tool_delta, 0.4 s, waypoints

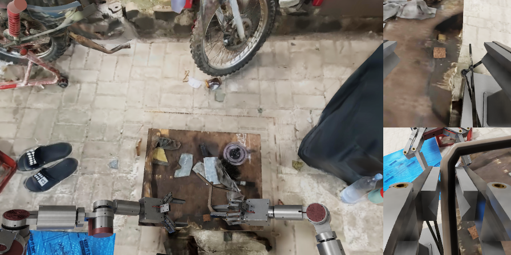R 87 1206 241, -88 47 11, 25 25 94, 14. L -27 1302 253, 77 63 5, 11 -6 -99, 77. Camera 1450, 0 90 44, 100 0 0

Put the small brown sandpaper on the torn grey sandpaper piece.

R423539509480447490486 L466491574504477505505
